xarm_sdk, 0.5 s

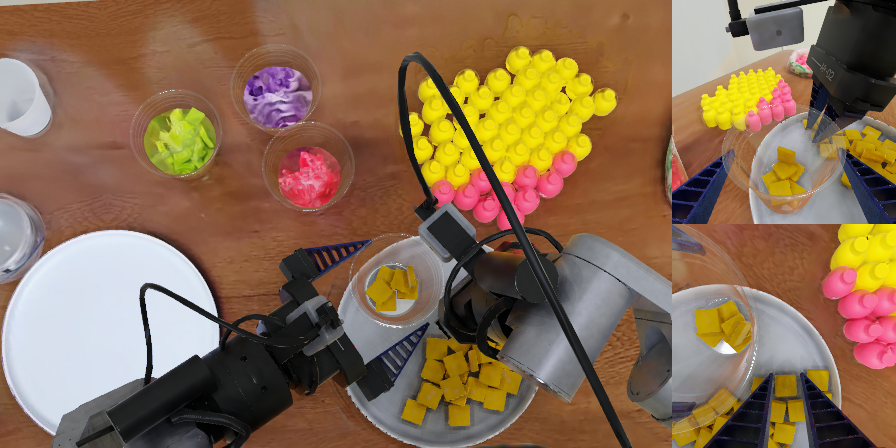R 281 -147 32, 25 19 -95, 61 -79 1, 29. L 280 -63 70, 48 -85 -21, -87 -49 0, 103. Camera 174 5 1003, 19 -1 -98, -8 -100 0
right.set_servo_cartesian([281.0, -146.8, 31.6, 179.6, -18.3, 37.7])
right.set_gripper_position(239)
left.set_servo_cartesian([280.3, -62.9, 70.3, -179.4, -78.0, -61.2])
left.set_gripper_position(850)

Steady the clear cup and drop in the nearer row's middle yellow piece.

right.set_servo_cartesian([279.9, -145.9, 24.5, 179.8, -18.2, 37.6])
left.set_servo_cartesian([283.4, -65.1, 71.2, -179.1, -78.2, -61.9])
left.set_gripper_position(669)
